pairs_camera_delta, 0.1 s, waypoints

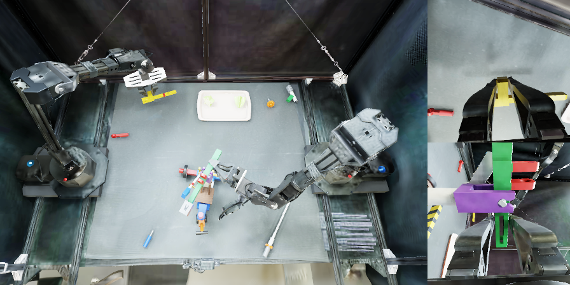R -4 65 837, -87 -46 19, -1 -37 -93, 18. L -260 -199 1084, -9 30 95, 94 -30 18, 16. Camera 974, 2 -41 -91

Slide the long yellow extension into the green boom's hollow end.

R: position x=+0 y=+0 z=+0 rotation rx=-0.4 ry=+0.2 rz=-0.5 grip=-18 | L: position x=+32 y=+7 z=-20 rotation rx=-6.3 ry=+11.7 rz=+7.3 grip=-16
